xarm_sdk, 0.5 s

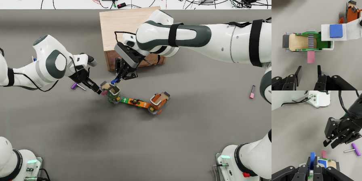R 350 53 214, -42 55 -72, 75 65 6, 9. L 331 163 132, -23 -47 -85, -60 -63 50, 36. Camera -60 -3 1028, 40 -3 -92, -3 -100 2
right.set_servo_cartesian([349.6, 53.3, 214.3, 175.6, -43.9, 134.0])
right.set_gripper_position(90)
left.set_servo_cartesian([331.4, 163.4, 131.6, 149.4, -8.0, -38.9])
left.set_gripper_position(341)

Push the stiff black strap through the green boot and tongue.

right.set_servo_cartesian([359.5, 79.1, 192.2, 169.3, -41.8, 141.6])
right.set_gripper_position(0)
left.set_gripper_position(343)
